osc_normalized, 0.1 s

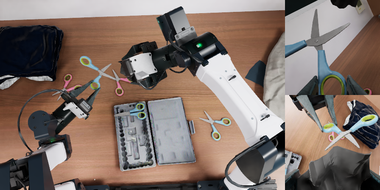R 334 56 297, 6 79 -62, 84 30 46, 68. L 321 175 217, 70 -71 6, -59 -62 -52, 30. Camera 29 33 896, 36 -1 -93, -4 -100 0

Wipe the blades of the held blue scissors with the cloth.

[0.003, -0.017, 0.026, -0.001, -0.007, -0.003, 0.39, 0.003, 0.003, -0.005, 0.000, 0.000, 0.000, 1.00]
